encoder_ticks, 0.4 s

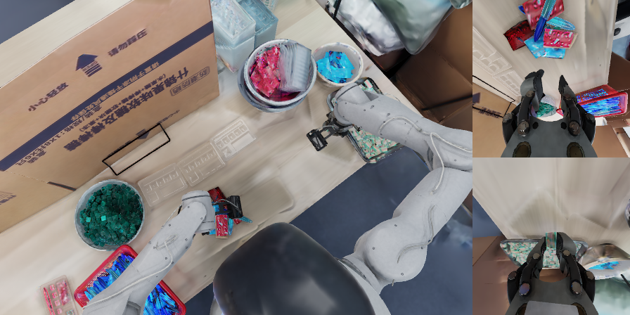R joints 2 -8 -24 -88 -69 -57 19, 325 -509 86, 0 1 -100, 100 -7 0, 19. L joints 21 -70 -5 -97 32 -40 -85, 328 32 121, 1 0 -100, -90 43 -1, 27. Camera 191 10 1306, 20 -15 -97, -59 -80 0
2072,1959,1780,1050,1262,1398,2267,19,2286,1254,1993,941,2413,1591,1084,27

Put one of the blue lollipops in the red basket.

2124,1919,1688,1218,1174,1400,2095,0,2239,1145,2095,1007,2476,1480,1194,26
